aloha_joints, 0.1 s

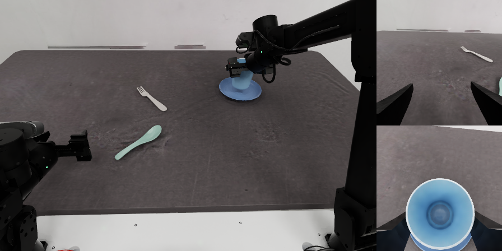R joints 12 114 81 -12 0 0, 525 -197 82, 69 13 -71, 19 -98 0, 71. L joints -9 0 0 -16 -5 -4, 230 283 83, 95 -5 -30, -3 -100 6, 88. Camera -157 16 470, 73 -4 -68, -3 -100 2
[-0.163, 0.009, -0.001, -0.284, -0.090, -0.077, 1.00, 0.202, 1.988, 1.421, -0.217, -0.001, 0.000, 0.81]

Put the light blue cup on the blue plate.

[-0.163, 0.009, -0.001, -0.284, -0.090, -0.077, 1.00, 0.201, 2.019, 1.405, -0.173, -0.003, -0.006, 0.63]
